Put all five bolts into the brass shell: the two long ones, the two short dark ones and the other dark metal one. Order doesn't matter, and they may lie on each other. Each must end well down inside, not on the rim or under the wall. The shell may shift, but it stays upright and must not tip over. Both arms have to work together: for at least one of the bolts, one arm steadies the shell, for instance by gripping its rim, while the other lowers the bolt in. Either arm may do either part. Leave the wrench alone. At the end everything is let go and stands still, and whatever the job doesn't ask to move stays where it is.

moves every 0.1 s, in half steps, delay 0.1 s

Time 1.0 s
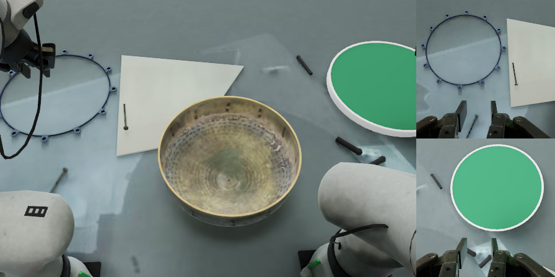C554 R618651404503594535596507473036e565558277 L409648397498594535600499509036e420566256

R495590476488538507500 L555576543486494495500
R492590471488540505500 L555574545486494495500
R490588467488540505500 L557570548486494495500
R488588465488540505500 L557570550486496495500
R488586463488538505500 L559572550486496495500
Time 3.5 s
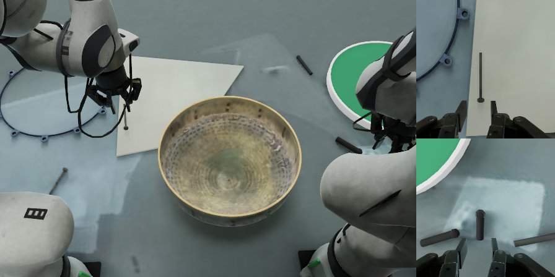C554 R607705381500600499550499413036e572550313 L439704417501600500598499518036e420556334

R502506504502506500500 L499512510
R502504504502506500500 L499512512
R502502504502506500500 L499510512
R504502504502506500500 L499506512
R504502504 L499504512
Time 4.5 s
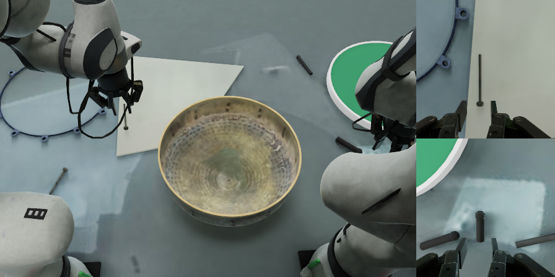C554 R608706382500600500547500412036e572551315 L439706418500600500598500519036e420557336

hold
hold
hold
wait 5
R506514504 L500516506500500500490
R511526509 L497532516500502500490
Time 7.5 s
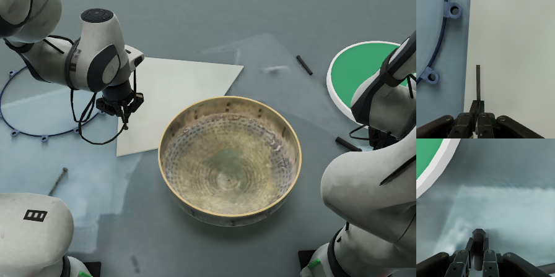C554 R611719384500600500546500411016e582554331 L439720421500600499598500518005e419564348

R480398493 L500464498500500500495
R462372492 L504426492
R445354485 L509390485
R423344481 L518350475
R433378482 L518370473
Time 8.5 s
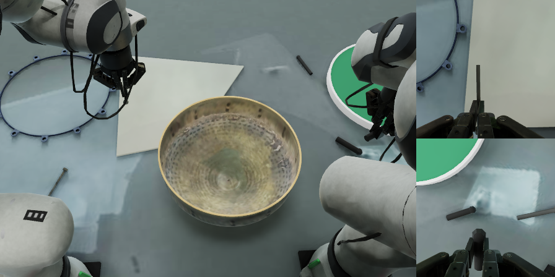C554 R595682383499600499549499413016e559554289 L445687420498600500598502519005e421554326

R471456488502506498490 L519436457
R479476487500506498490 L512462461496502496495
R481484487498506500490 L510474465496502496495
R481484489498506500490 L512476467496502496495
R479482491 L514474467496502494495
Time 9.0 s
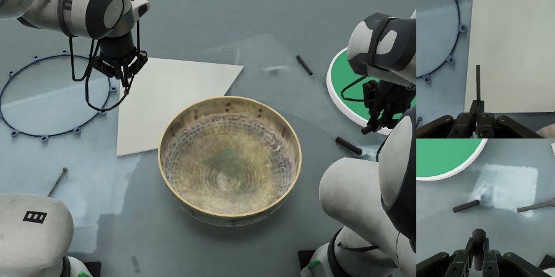C554 R593678382500600500549500413016e555558280 L446679418498600501598502519005e422552318

R479480491 L514470467496502494495
R478480493 L514470467496502496495
R480478493 L510474469496502496495
R482478493 L510478471496502496495
R484478493500506498490 L510482473496502494495
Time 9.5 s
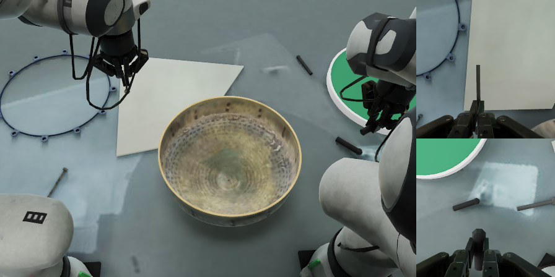C554 R592678382500600500549500413016e555558280 L447677417498600501598502519005e422552316

R484480493500506498490 L510484473496502494495
R484480493500506498490 L510486475496502494495
R486482495 L505486476
R490486497 L501490482
R496492498 L497494490
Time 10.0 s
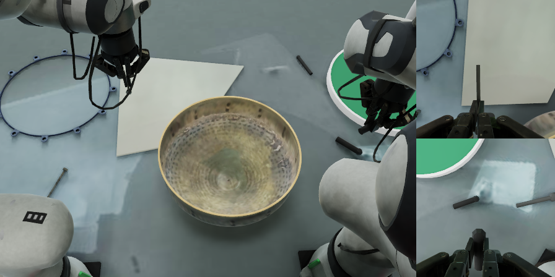C554 R590676381500600499547499412016e554559277 L449675415500600500598500518005e422551314

L494500496
R502506498 L494504502
R502508498 L498504504
R502508498 L500504506
R502506500 L504504506
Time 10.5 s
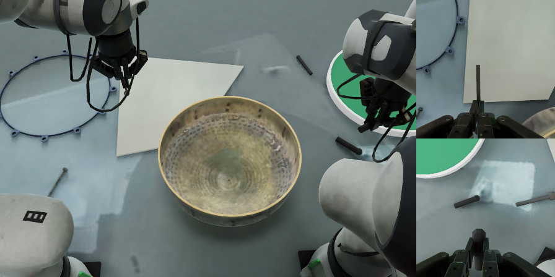C554 R590674381501600500547500412016e554560275 L448675413500600500598500518005e422551311

R502504502 L504502504
R502502504 L504502506
R502502504 L504502506
R502502504 L502502506
R504502504 L502502506
R474494500500492500490 L502502506
R446488497500484500490 L502502506
R418480493500476500490 L502502506
R425478489500478500490 L502502506
R421470485502478500490 L502502504
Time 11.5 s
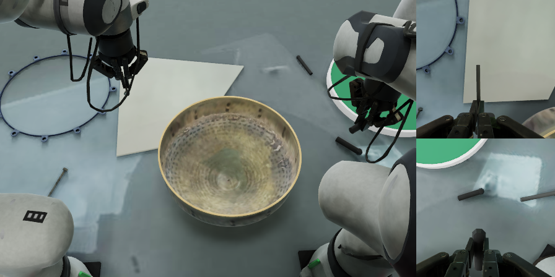C554 R581674381500600499554499416016e555561273 L448675414500600499598500518005e422551312

R419468481502478498490 L502502504
R411466479502478498490
R403472478502476498490
R401476478502476498490
R403480478502476498490
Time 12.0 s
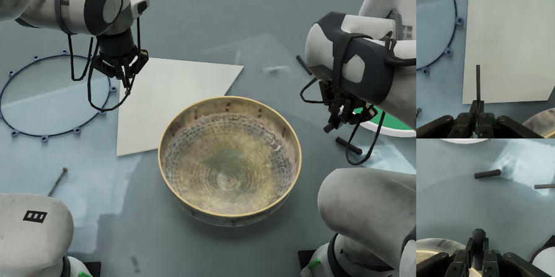C554 R567671380499600499564500423016e558564266 L448675414501600499598500518005e422551313

R405492478502476498490
R407500478500476498490
R409508478500476498490
R413522483500476498490e516494507
R415536487500476498490e511482525
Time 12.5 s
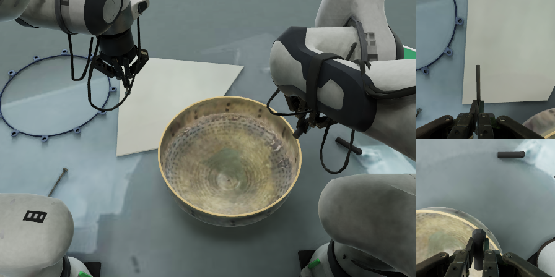C554 R549671377499600500576500435016e564566263 L448675414501600499598499518005e422551313

R420550491500476498490
R426566492498476498490
R430576492496474500490
R432582492496474500490
R436590492496472502490
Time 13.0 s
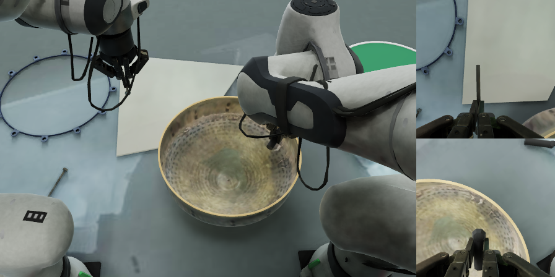C554 R535680375501600502584501446016e565562269 L448675414501600499598499518005e422551313

R440594492494472502490
R442596490494470502490
R446598491494470502490
R449600489494470502490
R449600489494470502490
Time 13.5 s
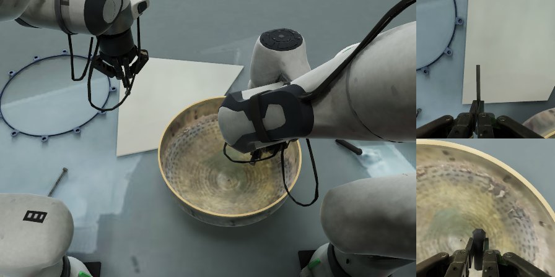C554 R525697375501600503591500460015e561554291 L448675414501600499598499518005e422551313

R450600491494474502490
R456602495494478502490
R466578502494488502490
R468560502492494504490
R470546502494496504490
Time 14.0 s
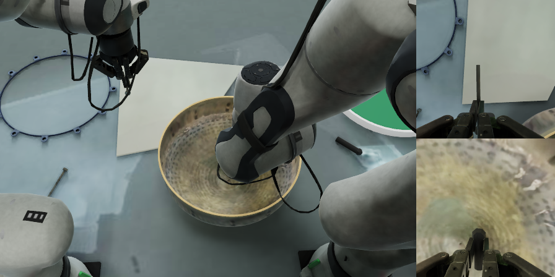C554 R520713373501600502595499469016e557552316 L448675414501600499598499518005e422551313

R478526505
R484516503
R488508503
R492502504
R494502506500496500514
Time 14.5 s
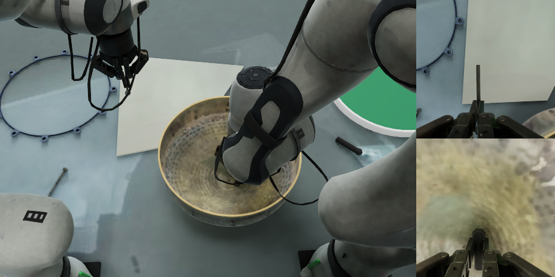C554 R518716373500600500595500469016e557553326 L448675414501600499598499518005e422551313

R494502504500496500513
R496472506500498500513 L519492481500502502495
R498444504 L538484466500504502495
R502432502e488490363 L547482459500506502495
R509406511502492498500 L549480449500506502495
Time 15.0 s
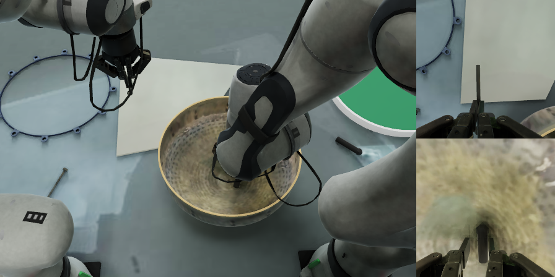C554 R517714373498600497595501468029e557553321 L452674413500600500599500516005e422551311

R515390515506490496500 L545480445
R517382515506488496500 L544480443498504500495
R513404509506490498500 L529486452
R515406513504490500508 L531486452498504500495
R517410515502488502508 L535488450
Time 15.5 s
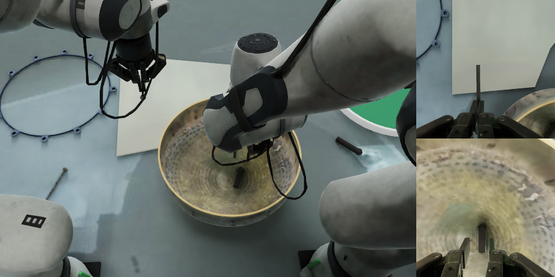C554 R519699378502600500596498471029e557552302 L459671407500600501599500513005e423551306

R517408521500488504507 L541488446498504500495
R522408533500484506500 L554488437498506500495
R528410542500482504500 L563490428498506500495
R535416548500480502500 L567490424498506502495
R541426559498480502500 L567500422498506502495
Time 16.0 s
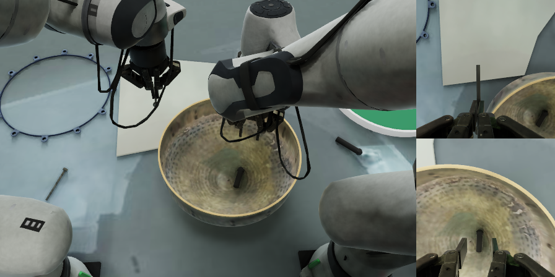C554 R524684386501600501597499478036e560553291 L470670398501600501600499509005e423551301

R544436565498480502500 L567510422498506502495
R546446567496480502500 L563520424498506500495
R546460569496478502500 L558534429498508500495
R542472573494478502500 L556546437498508500495
R540482575492478504500 L556554443500506500495
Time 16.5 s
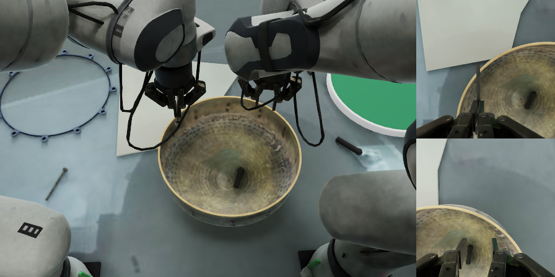C554 R533676398502600504599499486036e560553293 L482672387500600500600500504005e424551297

R537494576492480504500 L555566449498506498495
R537500580490480503500 L555578453498506498495
R537504580492478504500 L553586455496508498495
R537510584492478506500 L549594459494508498495
R537514584494478506500 L546598463494508500495
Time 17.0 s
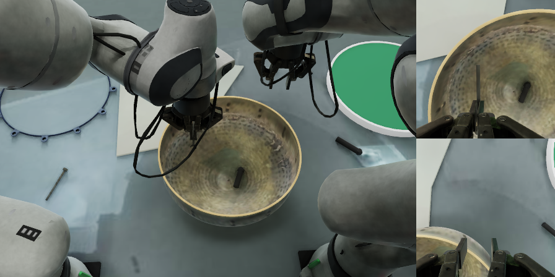C554 R543675414502600502600498496036e562551309 L491684377500600502600500499005e427551302

R537518586496478504500 L542600468496508502495
R537522588496478504500 L540602472496510502495
R537526588496478504500 L540604472496510500495
R535528588498478504500 L538604472496510500495
R537532588498480504500 L534596472496508500495
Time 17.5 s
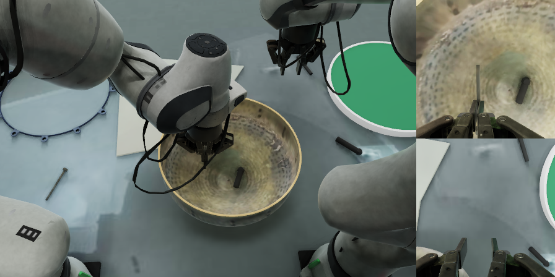C554 R551678427502600501600498505036e566552324 L496699373500600502600500495005e432553315

R537534588498480504500 L532588474496506500495
R537536586498478504500 L529578480
R535538588498478504500 L525560487
R535540588498478502500 L522546493
R535542586498478502500 L520536497
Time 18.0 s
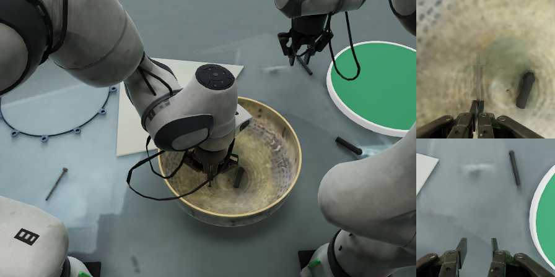C554 R561685444501600501599499514036e572557341 L500713369499600500600501492005e436557330

R533546586498478502500 L518524501
R533548584500478504500 L516516501
R533550584500478502500 L514512501
R535552582500476502500 L510498501500502498514
R533554582498476502500 L508486500500502500513
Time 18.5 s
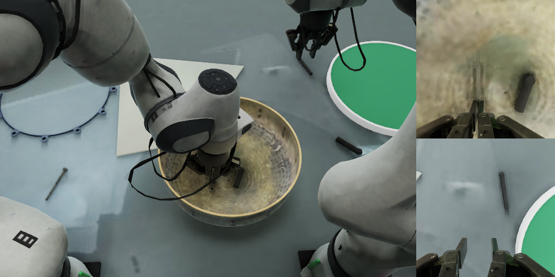C554 R568692456501600501597499523036e578564354 L501715369500600500600500492005e437559332

R531554580498474502500 L508476498498502500513
R524546568498476502500 L500448498
R515536551498478502500 L490420497
R508524535498482502500 L480412499
R503512524498484500500 L466400500500508504518
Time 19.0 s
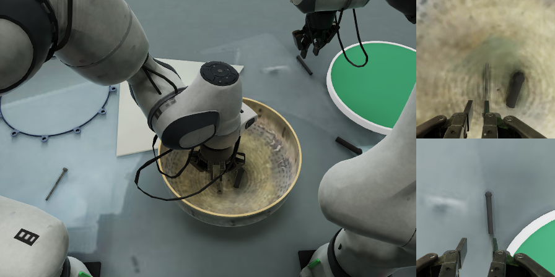C554 R574702468500600501595500533036e582573365 L503710369501600498600498493018e436557329

R501506518498486500500 L454398497496514506518
R501506514498488500500 L446398493494520506517
R499504510498490500500 L452422493494516504506
R500506508496490500500 L452424493494518504500
R500506508496490500500 L450430491492518504500
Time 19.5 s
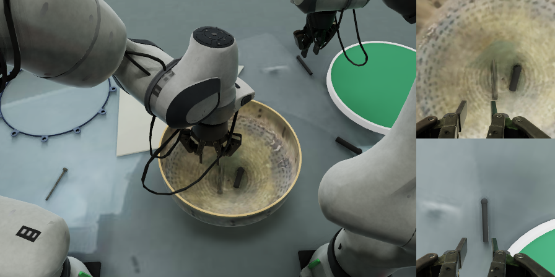C554 R576704471500600501594500535036e583576368 L498692370499600495599500485035e430552310

R500506508496492500500 L450434491490516503500
R500506506496492500500 L456436491490514501500
R498504504496492500500 L470452492492510500500
R496502502496492500500 L479458491492510500500
R496502502496492500500 L483464489492510500500
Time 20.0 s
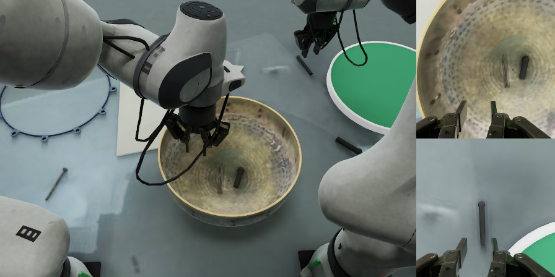C554 R577705473499600501594500535036e584577369 L491683371496600492598502479035e427551301

R496500502496490498500 L485466487490510499500
R496500502496490498500 L487468487492508498500
R496500500496492500500 L489470487492508498500
R496500500496492500500 L489470487492508498500
R496500500496492500500 L491470487492508498500
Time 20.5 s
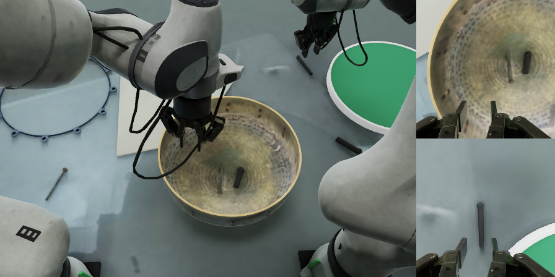C554 R577706473500600502593500536036e584578370 L488679371495599490597502475035e426551298

R496500500496492500500 L491470487492508498500
R494500500496492500500 L493476488494506498500
R494500500496492500500 L497482486494504498500
R494500500496492500500 L499486486494504498500
R494500500496492500500 L501488486494504498500
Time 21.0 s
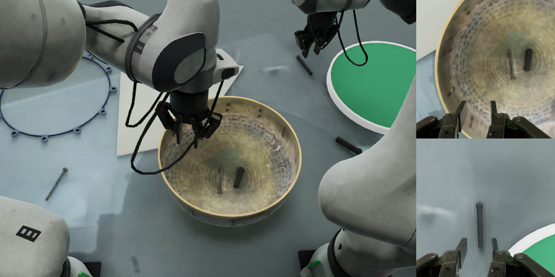C554 R577706473500600501593500537036e584578370 L487676371495599489596502474035e425551296

R492500500 L501490486494504496500
R492500500 L501490486494504496500
R494500500 L499490490
L498492494
L498496496
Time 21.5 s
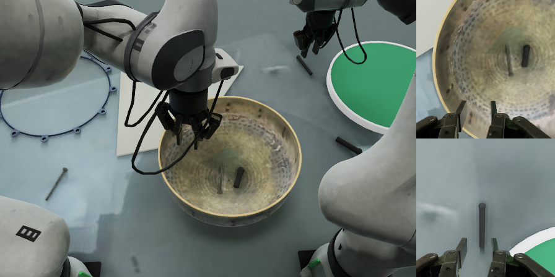C554 R576706473500600500592500540036e584579371 L487675370496599487596500472035e425551295

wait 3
L498504500
L498504500
L498504500
L498504500
hold
hold
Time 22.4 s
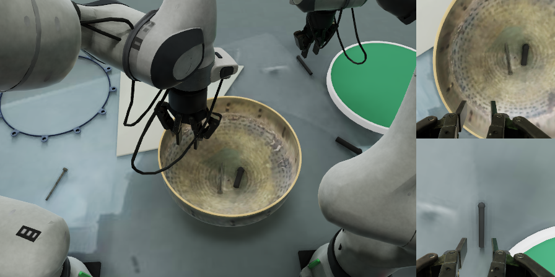C554 R577706473500600500592500539036e583579371 L487675369496599487596500472035e424551294

hold
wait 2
R497520510 L472496502
R493542520 L444490505
R493546522 L440488504
R495554524502502500500 L422488503
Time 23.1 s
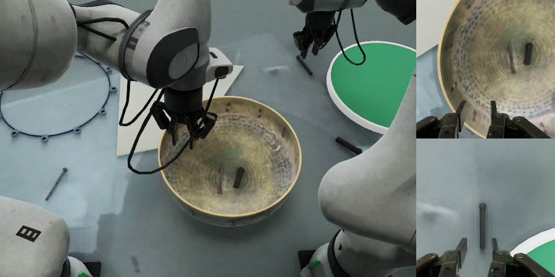C554 R576708474500600499592501539036e583580372 L483675370496599486596500472035e424551293

R499556524 L414490501502502502500
R501552520 L402496500
R503546518 L396502502
R503538516504502496500 L392508503
R503530516504502496500 L392510503
